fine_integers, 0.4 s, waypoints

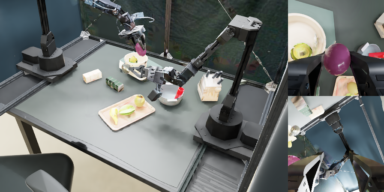R 2 -52 186, -2 99 -11, -86 4 51, 54. L 192 32 172, 19 -46 -87, -15 -89 43, 34. Camera -810 -574 803, 68 40 -62, 51 -86 0
165,-5173,18567,-9751,16863,15305,5431,19218,3212,17219,26551,-1337,3061,3411

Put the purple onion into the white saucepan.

162,-5164,18575,-9747,16843,15323,5480,23827,6636,14311,28953,-3575,2400,0
